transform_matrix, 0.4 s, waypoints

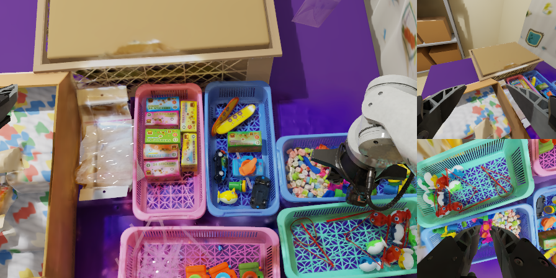R 411 -262 85, 0 0 -100, 20 98 0, 22. L 462 309 288, 78 -21 -59, -24 -97 2, 79. Camera 95 -35 948, 41 2 -91, 5 -100 0
right matrix: -0.980 0.197 -0.003 0.411 0.197 0.980 0.001 -0.262 0.003 0.001 -1.000 0.085; gripper: 0.022
left matrix: 0.572 -0.242 0.784 0.462 -0.127 -0.970 -0.208 0.309 0.811 0.020 -0.585 0.288; gripper: 0.079

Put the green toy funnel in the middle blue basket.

right matrix: -0.984 0.179 -0.004 0.407 0.179 0.984 0.001 -0.264 0.004 0.000 -1.000 0.034; gripper: 0.023
